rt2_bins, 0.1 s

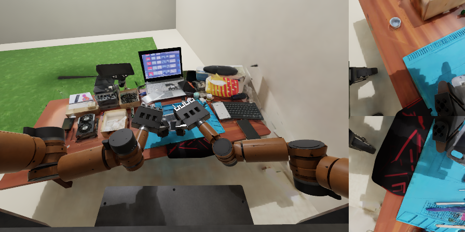R 634 -52 52, 3 2 -100, -99 16 -2, 71, tips -92 -67 154, -122 -147 152, -92 -159 153, -37 -90 43, -19 -109 35. L 618 93 52, 3 0 -100, 88 47 3, 65, tips -92 69 153, -122 146 149, -87 154 152, -37 90 42, -18 109 35. Base. Camera 95 -1 711, 68 0 -73, -1 -100 0

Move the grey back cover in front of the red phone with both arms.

0 125 127 127 128 129 128 137 128 128 128 128 128 128 128 128 128 128 128 128 128 128 128 126 127 127 128 128 128 147 128 128 128 128 128 128 128 128 128 128 128 128 128 128 128 128 128 128
